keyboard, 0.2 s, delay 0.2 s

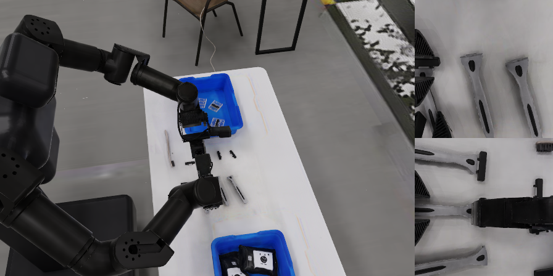R -13 1144 568, -7 92 37, 98 0 20, 24. L -23 1144 651, 11 89 -45, 14 -46 -88, 21. Camera 1163, 0 81 59, 100 0 0

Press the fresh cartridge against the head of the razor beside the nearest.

R> r7 w1 z6 L> a2 r13 w9 x1
